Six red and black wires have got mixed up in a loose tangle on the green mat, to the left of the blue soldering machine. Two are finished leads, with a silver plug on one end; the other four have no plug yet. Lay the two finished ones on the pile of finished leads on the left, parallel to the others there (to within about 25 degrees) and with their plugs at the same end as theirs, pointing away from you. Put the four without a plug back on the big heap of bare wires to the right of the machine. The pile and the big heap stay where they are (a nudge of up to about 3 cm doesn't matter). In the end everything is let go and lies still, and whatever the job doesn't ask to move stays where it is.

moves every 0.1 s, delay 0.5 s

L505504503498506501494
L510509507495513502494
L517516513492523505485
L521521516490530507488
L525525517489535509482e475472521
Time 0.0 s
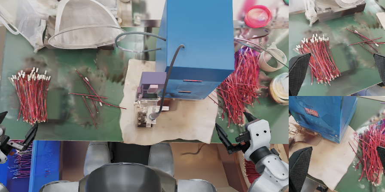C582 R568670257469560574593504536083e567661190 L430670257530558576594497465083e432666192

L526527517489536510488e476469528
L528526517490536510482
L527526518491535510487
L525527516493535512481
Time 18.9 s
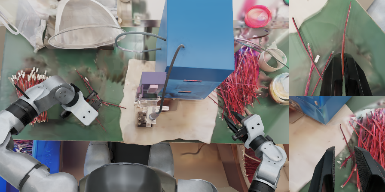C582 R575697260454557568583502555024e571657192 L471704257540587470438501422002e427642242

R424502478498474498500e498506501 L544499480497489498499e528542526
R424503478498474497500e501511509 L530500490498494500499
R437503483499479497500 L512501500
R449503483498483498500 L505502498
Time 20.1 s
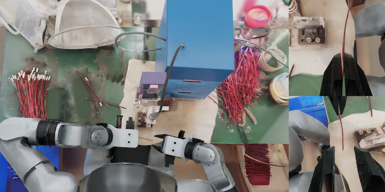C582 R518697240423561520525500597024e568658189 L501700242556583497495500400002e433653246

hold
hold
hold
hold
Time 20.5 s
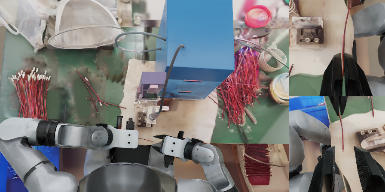C582 R517697240423561519524501597024e568658189 L501700242556583497495500400002e433654246

R490507502
R481514504
R478519504
R480521502
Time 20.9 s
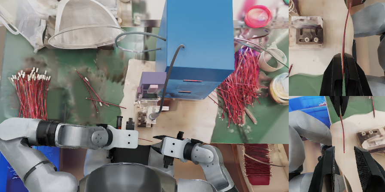C582 R517697240423560519524501597024e568659189 L501701242556583497495500400002e433654246

R488515499498500499477
R495509498498500499477
R500504499499500499490
R500502499
R501502499
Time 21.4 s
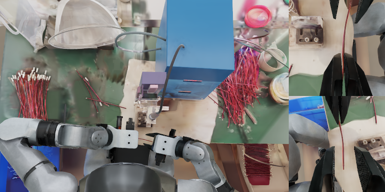C582 R511700241422559520524499597024e567663191 L501701242556583497495500400002e433654246

R501502499
R501502500
hold
hold
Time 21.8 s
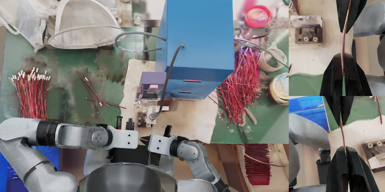C582 R508702242422560519524500597002e565665193 L501701241556583496495499400002e433654246

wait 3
L501499500500500499514
L501499500500500499513
L500500501501500500509
R498497500 L498502500
R498497500 L498502500
R498497500 L498501499
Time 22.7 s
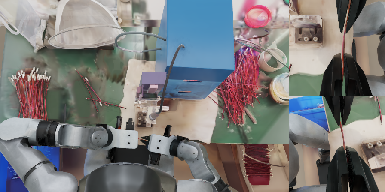C582 R509703242423560519524500597001e565665193 L501701241556583497495499400003e433654246

R511496501 L486500500500500502500
R524494502501500502500 L473499501500500503500
R545490505501502505500 L462501515500504500500
R559486509502504507500 L457502528499509497500
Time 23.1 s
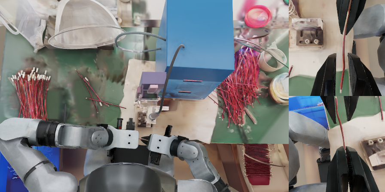C582 R509703242423561519525500597001e565665193 L502700241557582497495500400014e433653245

R569483512503506508500 L471507549500515492500
R573482515505508508500 L484512560500518489500
R576485514504514506500 L494513555500516489500
R578487514504519504500 L490510550501511493500
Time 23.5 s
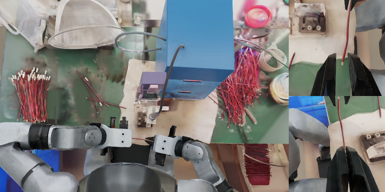C582 R514703241422560518523501597001e567662192 L495701243554584497496499400014e429650242

R579490515503527501500 L492504530501506496500
R580492517502533500500 L494499519e505507503
R579495524500536497500 L496496508
R577498531498537495500 L500495506
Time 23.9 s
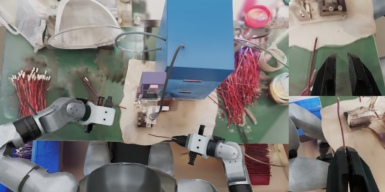C582 R536699243419554523528502596001e570656190 L487704258561578486481497402014e425647239

R571501541495537493500 L500496506
R567504547493537493500 L500497504
R558506553493538494500 L500497504
R551510555493539497500 L501497503
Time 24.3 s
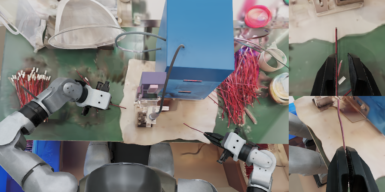C582 R561697247428552546554502584001e571655191 L485707266563575480472498404014e430652243

R537510546494534499500 L500498502
R527508537496528500500
R516504519498517500500
R510499509500509500500
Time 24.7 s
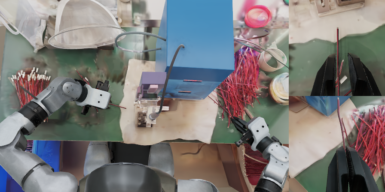C582 R583698261455560566583500556001e574656197 L485706267563575481472498404014e430652243

R507497502501504500500
R505495503
R505494503
R505494503
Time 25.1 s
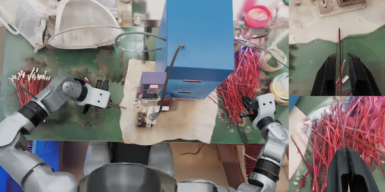C582 R593702276482566573597500524001e575658207 L485706267563575481472499404014e430652243

R505494503
R504496502
R502497501
R501498501
hold
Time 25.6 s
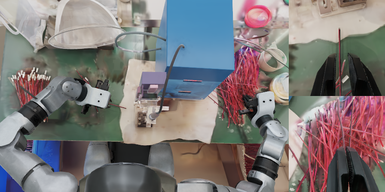C582 R594703277485566573598501520001e575658208 L485706267563575481473499404014e430652243

hold
hold
R500506500 L507505500
R500512500 L514510500
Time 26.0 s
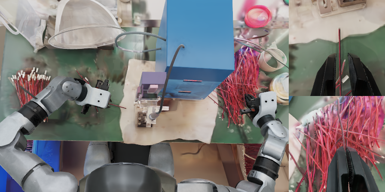C582 R595702277486565574598501518001e575658208 L485706267563575481473499404014e430652243

R500517499 L512515500
R500520497 L507517499500501502500
R500514497498499499524 L502516499
R499508497498499499524 L500515497
R498505497498499500516 L499514497
R498504498 L499514497
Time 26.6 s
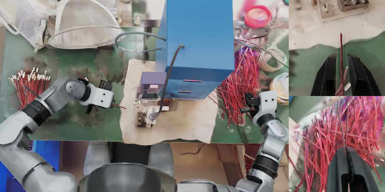C582 R596703279486564576598501518001e575659209 L488707268564574481472499404014e431654244

R499496492 L499511497
R500487486 L500507496
R492477474504492500500 L500504496499501500495
R483470469510486502500 L500504495499501500495
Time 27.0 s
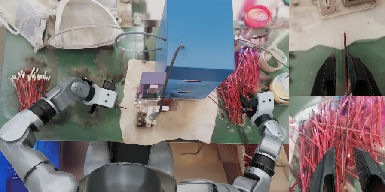C582 R596706278486564575598500518023e574661210 L489711268563575481472500404014e433656245

R479474471512483503500 L500504495
R480479479512484503500 L500504495
R488488489508490502500 L500503496499501500492
R495494494504496501500 L500503497499501500492
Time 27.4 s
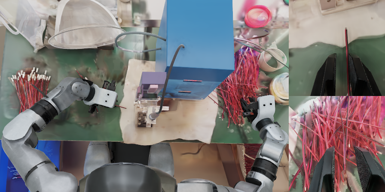C582 R596705273486567573598500519024e575659206 L489713268563575482472500404013e434657245

R500498498 L499502497
R500500498 L499502498
L499502498
L499502498
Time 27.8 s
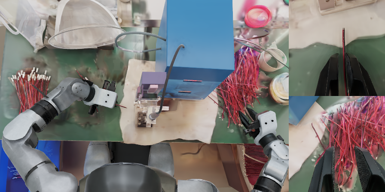C582 R590698264470558576593500536024e574656197 L489714268564575482472500404005e434658245

L499502498
L500495498
L499487499
L499479499
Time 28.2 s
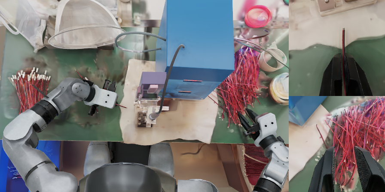C582 R589697264468556576592499539024e573657196 L489714268564574481472500404002e434658245

L502471504
L505475507503499498499
L506484507503499498499
L504490507503499498499
